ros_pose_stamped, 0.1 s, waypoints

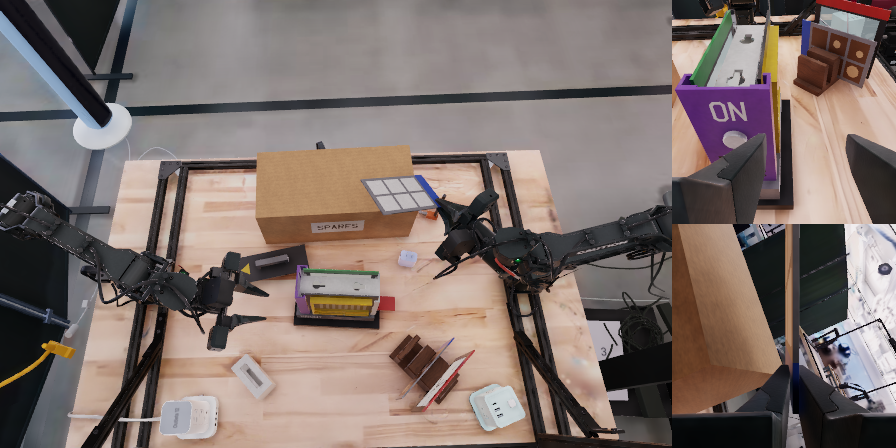R 124 -228 216, 78 62 -6, 32 -32 89, 3. L -88 158 198, -8 -91 -42, -100 9 1, 43. Camera -291 9 1034, 41 -1 -91, -3 -100 -1
right_pose: {position: {x: 0.1241, y: -0.2278, z: 0.2159}, orientation: {x: 0.459, y: 0.566, z: 0.669, w: 0.148}}
right_gripper: {position: 0.0029}
left_pose: {position: {x: -0.0883, y: 0.1585, z: 0.1976}, orientation: {x: 0.571, y: -0.619, z: 0.363, w: 0.400}}
left_gripper: {position: 0.0429}

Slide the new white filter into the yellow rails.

right_pose: {position: {x: 0.1106, y: -0.2268, z: 0.2162}, orientation: {x: 0.458, y: 0.575, z: 0.670, w: 0.103}}
right_gripper: {position: 0.0000}
left_pose: {position: {x: -0.0879, y: 0.1585, z: 0.1976}, orientation: {x: 0.572, y: -0.622, z: 0.361, w: 0.393}}
left_gripper: {position: 0.0443}
